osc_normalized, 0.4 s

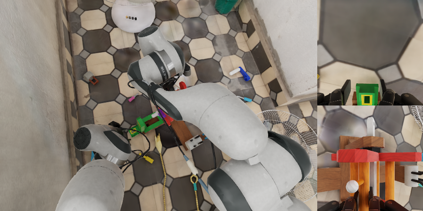R 565 -73 170, -40 -27 -88, -84 -27 47, 18. L 463 162 53, 10 -33 -94, 95 31 -1, 52. Camera 308 115 1003, 27 -14 -95, -21 -97 8

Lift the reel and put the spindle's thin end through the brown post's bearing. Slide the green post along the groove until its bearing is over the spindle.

[0.000, 0.000, 0.000, 0.000, 0.000, 0.000, 0.99, 0.004, -0.006, -0.052, -0.003, 0.005, -0.003, 0.72]
